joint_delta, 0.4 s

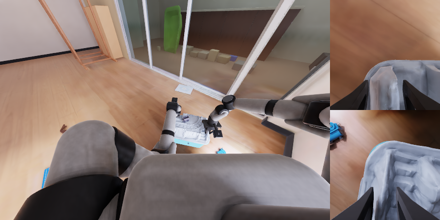R joints -50 51 -68 -84 -54 -57 -48, 393 -234 206, -17 0 -98, 3 100 0, 25. L joints 8 -22 -17 -97 -23 67 -4, 581 -16 198, 55 -17 -82, -21 -98 6, 39. Torso joints 40. Base. Camera 62 58 772, 70 0 -72, 0 -100 -1

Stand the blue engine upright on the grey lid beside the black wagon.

R477522489476546508481501 L500504484458500547500501 B500500500
